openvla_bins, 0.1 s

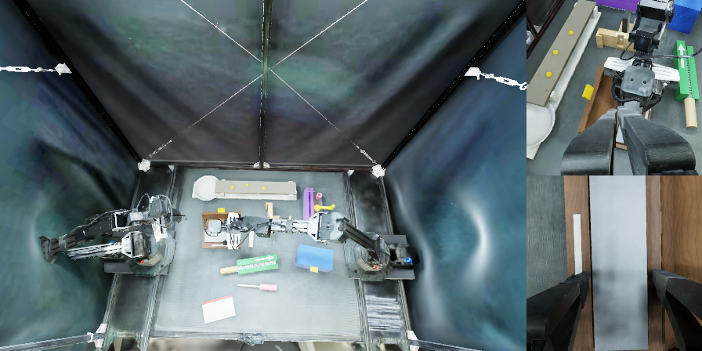R -170 267 1203, -51 39 77, -2 -90 44, 54. L -285 148 977, 78 1 62, 32 86 -41, 0. Camera 1239, 2 -44 -90

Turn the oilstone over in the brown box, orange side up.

128 128 128 128 128 128 223 128 128 128 128 128 128 0
